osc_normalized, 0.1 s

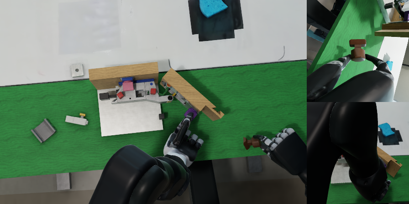R 338 -256 64, 50 57 -66, 53 39 75, 26, tips 6 95 172, 8 141 187, -6 94 121, -25 98 124, -43 98 120. L 414 -78 111, 90 -44 -4, -1 9 -100, 9, tips 5 120 161, 5 156 166, 14 113 108, 34 116 106, 51 119 104. Camera 306 23 1218, 13 -1 -99, -5 -100 0

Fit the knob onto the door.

[0.005, -0.005, -0.012, -0.070, -0.052, 0.057, 1.00, 0.000, 0.000, 0.000, 0.000, 0.000, 0.000, 0.000, 0.000, 0.000, 0.000, 0.000, 0.000, 0.000, 0.000, 0.000, 0.000, 0.000, 0.000, 0.000, 0.000, 0.000, 1.00, 0.000, 0.000, 0.000, 0.000, 0.000, 0.000, 0.000, 0.000, 0.000, 0.000, 0.000, 0.000, 0.000, 0.000, 0.000]
